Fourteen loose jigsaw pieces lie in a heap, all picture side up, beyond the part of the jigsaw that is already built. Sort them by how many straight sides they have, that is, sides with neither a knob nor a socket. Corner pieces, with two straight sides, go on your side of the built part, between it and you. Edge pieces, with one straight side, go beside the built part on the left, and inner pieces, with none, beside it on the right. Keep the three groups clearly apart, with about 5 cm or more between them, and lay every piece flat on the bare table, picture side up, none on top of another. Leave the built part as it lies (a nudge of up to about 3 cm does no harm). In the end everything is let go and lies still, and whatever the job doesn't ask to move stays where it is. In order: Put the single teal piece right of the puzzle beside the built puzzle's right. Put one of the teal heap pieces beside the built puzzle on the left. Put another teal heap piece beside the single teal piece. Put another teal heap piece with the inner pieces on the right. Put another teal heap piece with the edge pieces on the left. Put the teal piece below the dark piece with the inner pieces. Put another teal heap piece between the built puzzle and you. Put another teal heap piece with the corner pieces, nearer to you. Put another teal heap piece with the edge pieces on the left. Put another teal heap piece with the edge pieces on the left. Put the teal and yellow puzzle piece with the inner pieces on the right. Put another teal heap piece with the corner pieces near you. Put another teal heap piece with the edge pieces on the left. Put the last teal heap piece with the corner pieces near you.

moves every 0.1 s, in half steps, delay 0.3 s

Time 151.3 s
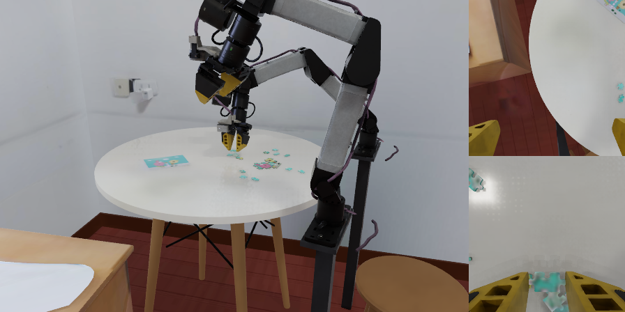C520 R499605563484591463411502545029 L487542472458589519541500591094

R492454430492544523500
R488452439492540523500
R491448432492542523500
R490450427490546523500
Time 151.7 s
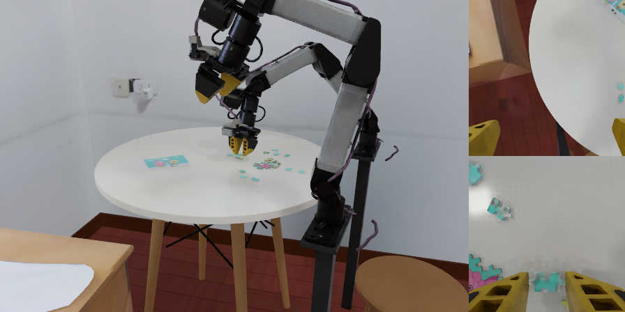C520 R506607553479592468421503561029 L487542472458589519541500591094

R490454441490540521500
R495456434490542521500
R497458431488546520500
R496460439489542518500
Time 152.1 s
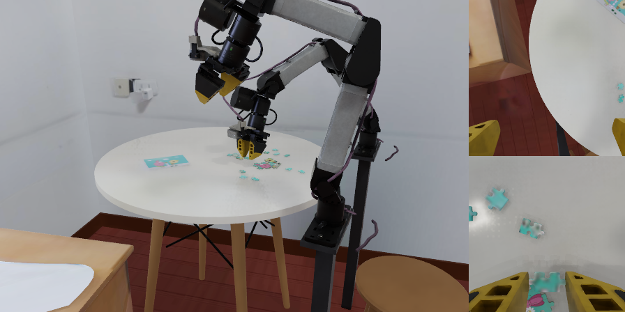C520 R511606544473593473431501573029 L487542472458589519541500591094

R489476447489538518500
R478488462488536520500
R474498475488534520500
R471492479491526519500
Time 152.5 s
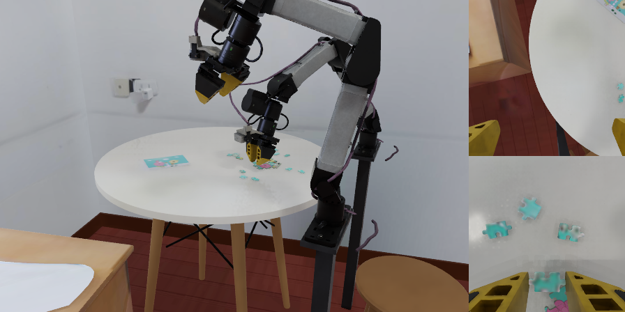C520 R517607533469593479446501584029 L487542472458589519541500591094

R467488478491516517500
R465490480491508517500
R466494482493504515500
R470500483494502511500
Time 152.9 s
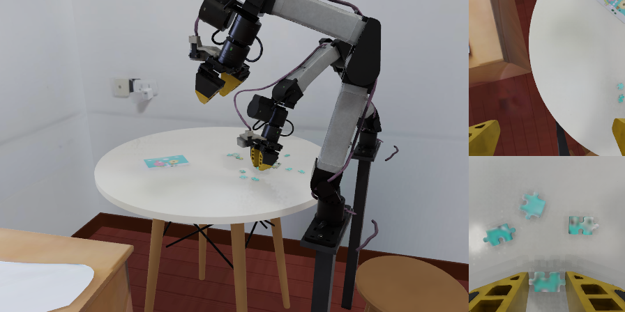C520 R518610533466593484457500590029 L487542472458589519541500591094

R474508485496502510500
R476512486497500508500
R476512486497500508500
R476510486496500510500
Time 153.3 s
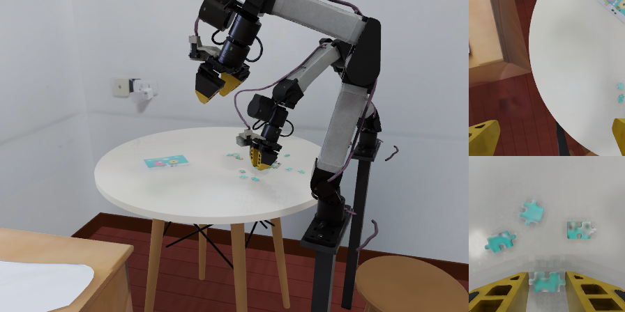C520 R518610533464592484460500592029 L487542472458589519541500591094

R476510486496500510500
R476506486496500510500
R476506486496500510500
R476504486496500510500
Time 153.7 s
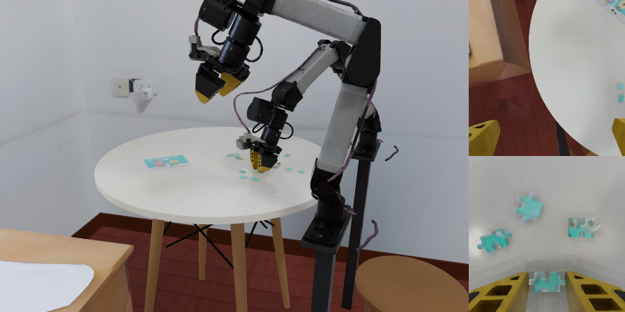C520 R518612533466593485460500592029 L487542472458589519541500591094

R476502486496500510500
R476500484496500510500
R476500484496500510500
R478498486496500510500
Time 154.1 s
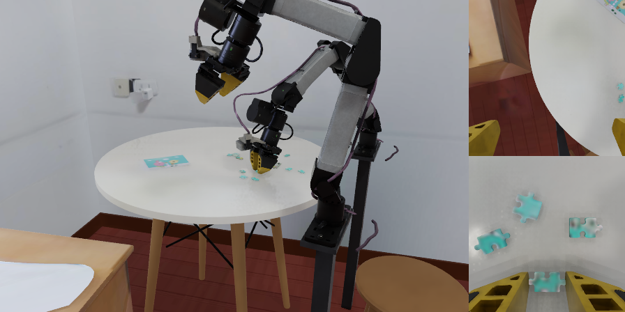C520 R518613533466593485460500592029 L487542472458589519541500591094

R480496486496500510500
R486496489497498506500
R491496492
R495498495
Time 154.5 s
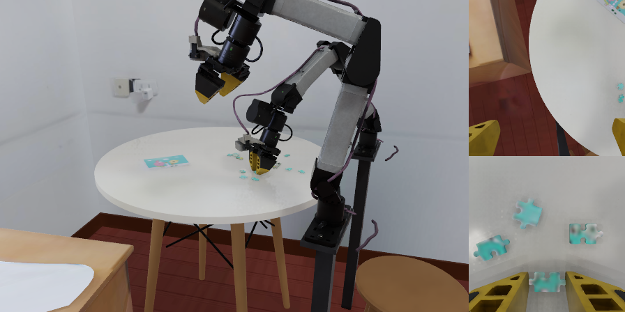C520 R516614532464592485460500592029 L487542472458589519541500591094

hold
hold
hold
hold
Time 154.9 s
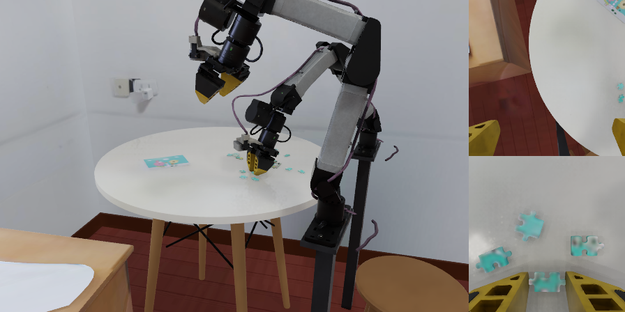C520 R515614531462591484460500592029 L487542472458589519541500591094

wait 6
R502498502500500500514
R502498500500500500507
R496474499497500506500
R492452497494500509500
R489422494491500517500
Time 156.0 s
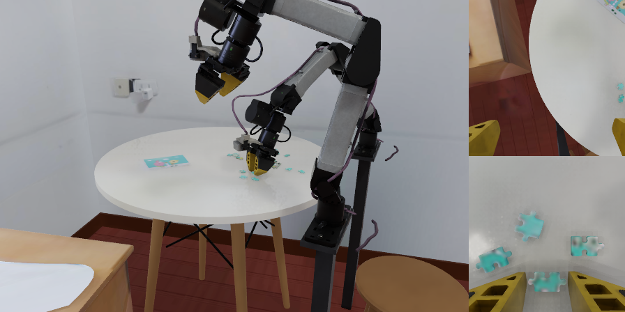C520 R515614531462591484460500592039 L487542472458589519541500591094

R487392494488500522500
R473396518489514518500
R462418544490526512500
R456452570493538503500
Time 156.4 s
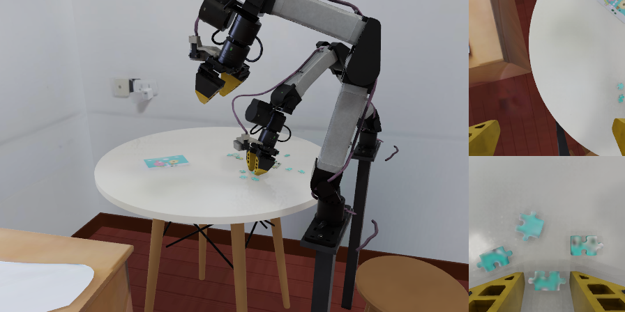C520 R514611531460590483460500592036 L487542472458589519541500591094

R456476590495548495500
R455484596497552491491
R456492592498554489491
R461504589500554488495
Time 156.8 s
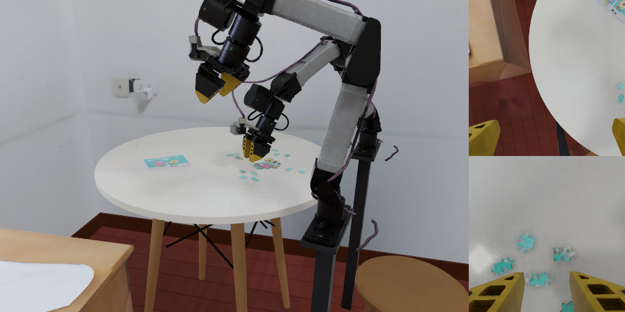C520 R510602535455588483468502595036 L487542472458589519541500591094

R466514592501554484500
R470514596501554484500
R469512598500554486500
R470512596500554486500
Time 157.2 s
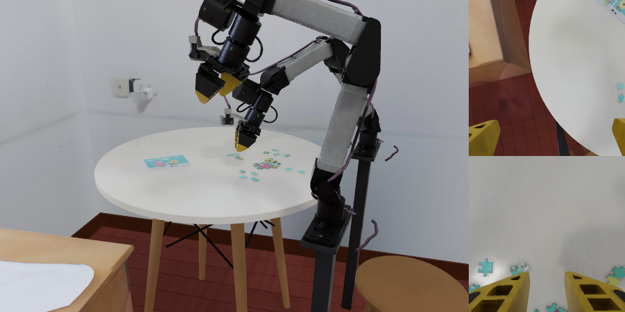C520 R501599547455589492491505599028 L487542472458589519541500591094

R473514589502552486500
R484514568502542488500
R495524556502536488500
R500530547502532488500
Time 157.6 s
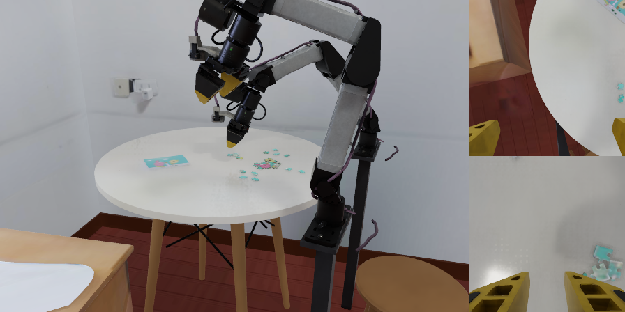C520 R493600562460592502517506598028 L487542472458589519541500591094

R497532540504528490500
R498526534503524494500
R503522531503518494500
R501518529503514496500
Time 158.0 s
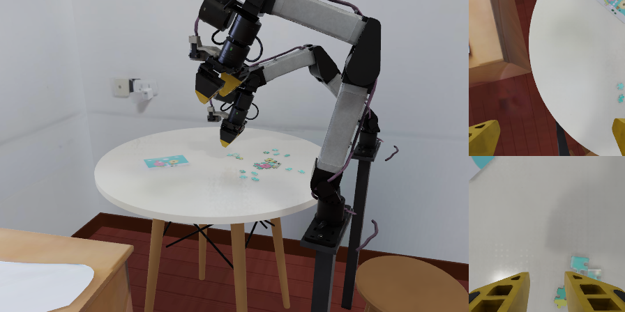C520 R492603567465593506529505595028 L487542472458589519541500591094

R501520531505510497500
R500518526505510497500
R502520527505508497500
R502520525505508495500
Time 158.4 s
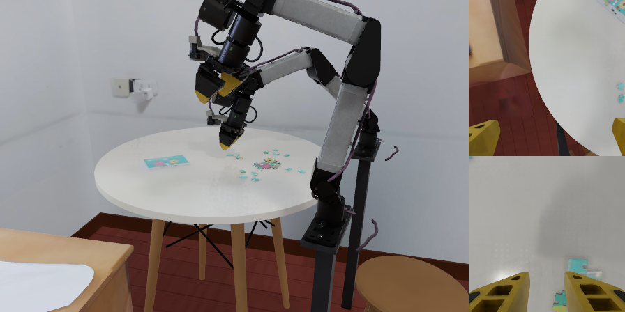C520 R492606569468594508534504594028 L487542472458589519541500591094

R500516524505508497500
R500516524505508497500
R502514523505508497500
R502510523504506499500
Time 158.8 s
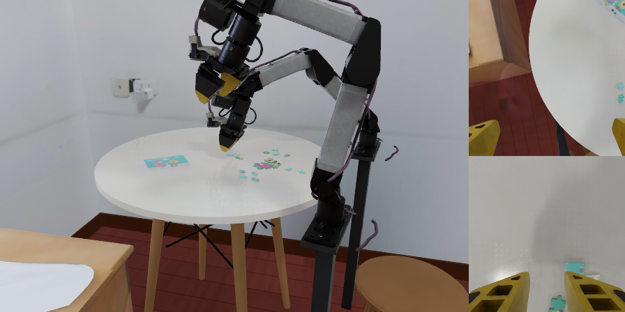C520 R492608569469595508535503594028 L487542472458589519541500591094

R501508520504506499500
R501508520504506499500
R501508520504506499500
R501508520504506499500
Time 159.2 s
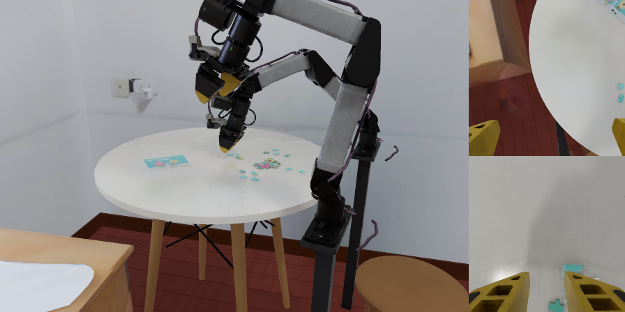C520 R492609570470595509535503594028 L487542472458589519541500591094

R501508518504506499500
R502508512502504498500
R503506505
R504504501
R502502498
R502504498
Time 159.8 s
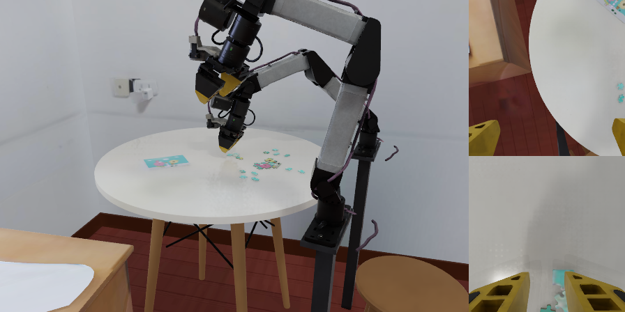C520 R492609573470595511537501593028 L487542472458589519541500591094

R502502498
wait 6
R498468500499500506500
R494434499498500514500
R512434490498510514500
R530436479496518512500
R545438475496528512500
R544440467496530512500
